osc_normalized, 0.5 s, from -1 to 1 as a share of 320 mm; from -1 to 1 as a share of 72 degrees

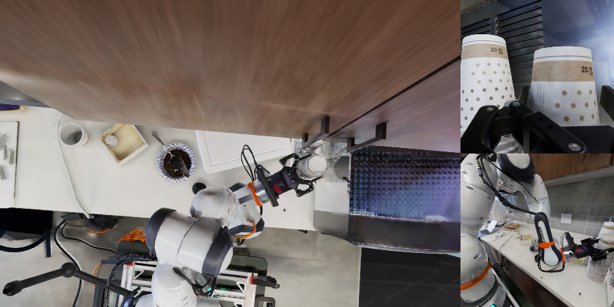R 497 -370 259, 51 -76 40, -82 -57 -4, 74. Camera 350 -92 1560, 11 1 -99, 13 -99 1

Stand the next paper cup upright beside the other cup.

[0.000, 0.000, -0.009, 0.000, 0.000, 0.000, -0.68]
